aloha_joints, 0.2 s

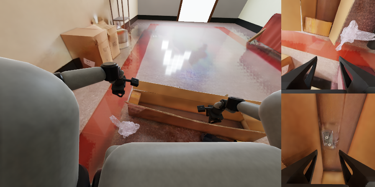R joints -16 68 -34 -92 -15 18 -60, 423 -426 108, -4 0 -100, 97 -24 -4, 61. L joints -51 55 -59 -119 -17 51 -67, 503 178 301, 17 1 -98, -98 0 -17, 63. Torso joints 11. Base. Camera 63 60 732, 70 -1 -71, 0 -100 0
[-0.882, 0.969, -1.024, -2.085, -0.305, 0.893, -1.171, 0.70, -0.282, 1.182, -0.586, -1.602, -0.264, 0.317, -1.055, 0.68, 0.011, 0.000, 0.000, 0.000]

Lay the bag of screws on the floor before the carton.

[-0.882, 0.969, -1.024, -2.085, -0.305, 0.893, -1.171, 0.70, -0.277, 1.151, -0.579, -1.571, -0.283, 0.311, -1.054, 0.70, 0.011, 0.000, 0.000, 0.000]
